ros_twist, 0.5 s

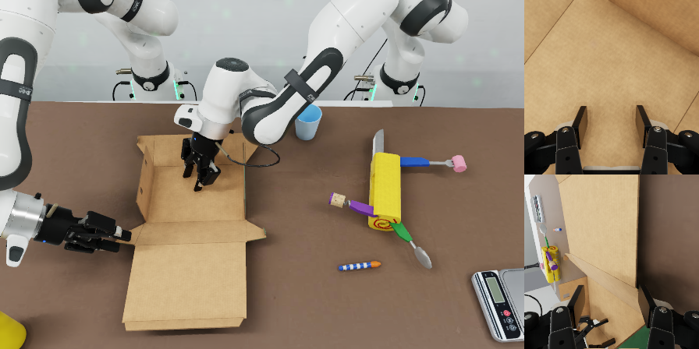R 664 -337 105, -6 79 -61, 2 -61 -79, 59. L 443 -220 20, 27 -35 -90, -80 -60 0, 52. Camera 1064 -33 896, -59 -1 -81, -1 100 0

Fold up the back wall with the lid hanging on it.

right_twist: {linear: {x: 0.003, y: 0.010, z: -0.059}, angular: {x: 0.02, y: 0.00, z: 0.00}}
right_gripper: {position: 0.059}
left_twist: {linear: {x: 0.000, y: 0.001, z: 0.000}, angular: {x: 0.00, y: 0.01, z: -0.01}}
left_gripper: {position: 0.053}
